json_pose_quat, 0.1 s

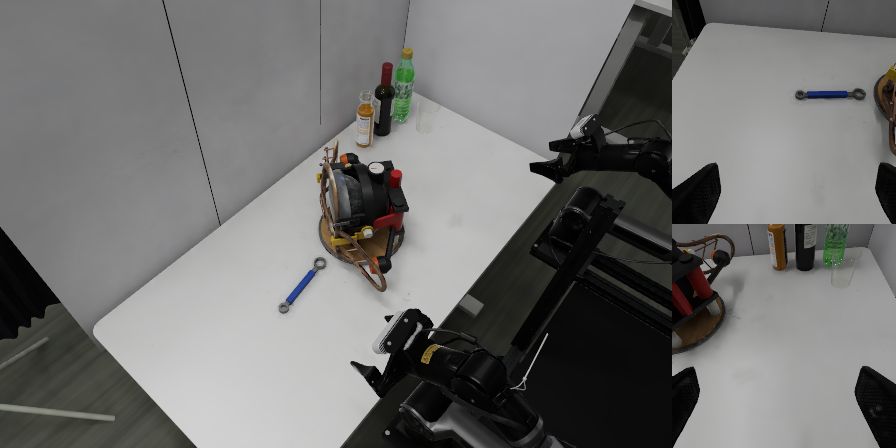R 122 -298 248, 87 7 -49, 2 -99 -10, 100. L 122 312 240, 80 2 -60, 8 -99 7, 97. Camera -79 637 1054, 41 -46 -79, -74 -67 0
{"right": {"position": [0.122, -0.298, 0.248], "rotation": [0.049, -0.864, 0.015, -0.500], "gripper": 0.100}, "left": {"position": [0.122, 0.312, 0.240], "rotation": [0.013, 0.894, 0.051, 0.445], "gripper": 0.097}}

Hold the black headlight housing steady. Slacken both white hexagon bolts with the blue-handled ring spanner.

{"right": {"position": [0.153, -0.283, 0.259], "rotation": [0.070, -0.867, -0.024, -0.493], "gripper": 0.093}, "left": {"position": [0.151, 0.309, 0.232], "rotation": [0.048, 0.908, 0.138, 0.392], "gripper": 0.089}}
